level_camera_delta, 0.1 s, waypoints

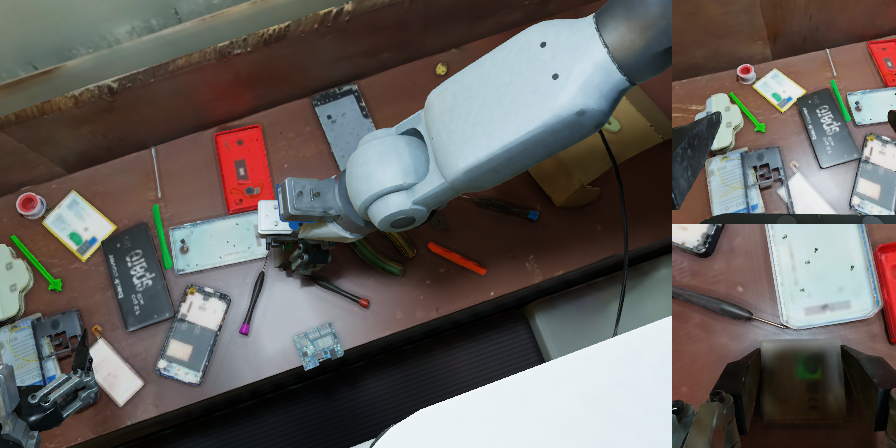R -73 1018 217, -44 90 -4, -9 0 100, 53. L -314 822 82, -5 58 81, 100 -1 7, 101. Camera 1029, 0 97 24, 100 0 0

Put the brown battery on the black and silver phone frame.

R501501499500500500493
